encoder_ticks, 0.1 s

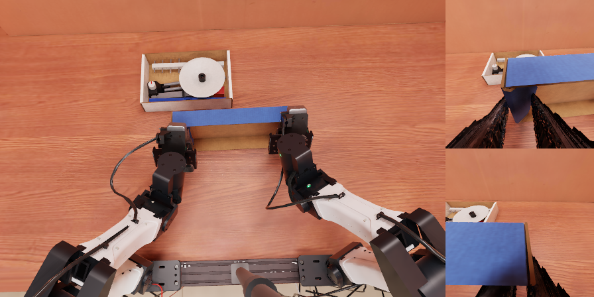R joints 29 84 27 29 27 13, 368 -132 134, 93 0 -37, 1 -100 2, 8. L joints -28 77 19 36 -22 -8, 340 139 132, 93 -7 -36, -8 -100 -1, 33. Camera 38 30 885, 33 0 -95, -3 -100 -1
2383,3000,2356,2380,2354,2195,8,1725,2923,2259,2458,1795,1962,33

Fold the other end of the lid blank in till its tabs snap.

2377,3002,2347,2385,2317,2164,0,1736,2936,2277,2452,1751,1946,32
